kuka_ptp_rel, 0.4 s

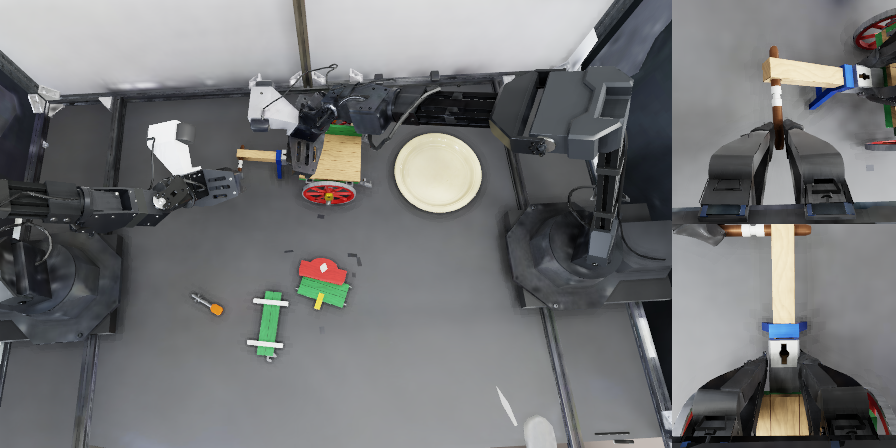R joints -27 29 -2 15 38 -31, 223 39 69, 5 45 -89, 99 -11 0, 22. L joints 15 -1 52 -91 -25 25, 183 146 73, 56 -42 -71, -13 -90 42, 7. Camera -162 -30 810, 31 -1 -95, -6 -100 -1

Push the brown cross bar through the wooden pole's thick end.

R: GRIP(0.0)
L: PTP_REL {A1 2.05, A2 0.74, A3 -0.74, A4 1.59, A5 1.26, A6 0.00}
L: GRIP(0.0)
